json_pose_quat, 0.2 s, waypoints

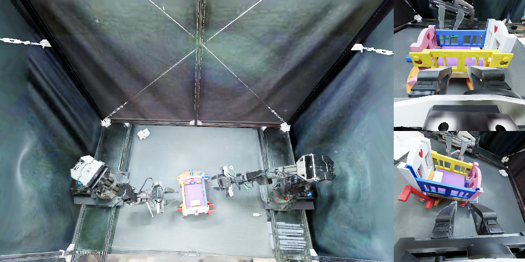R 14 -84 105, -5 85 -52, 94 22 27, 26. L -49 86 102, 15 -96 -26, -99 -15 1, 26. Camera -262 9 1215, 47 -1 -88, 2 -100 2
{"right": {"position": [0.014, -0.084, 0.105], "rotation": [0.298, -0.487, -0.723, -0.388], "gripper": 0.026}, "left": {"position": [-0.049, 0.086, 0.102], "rotation": [0.399, 0.604, -0.515, 0.460], "gripper": 0.026}}

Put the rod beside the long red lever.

{"right": {"position": [0.051, -0.096, 0.086], "rotation": [0.169, -0.529, -0.760, -0.338], "gripper": 0.027}, "left": {"position": [-0.048, 0.086, 0.102], "rotation": [0.400, 0.603, -0.514, 0.460]}}
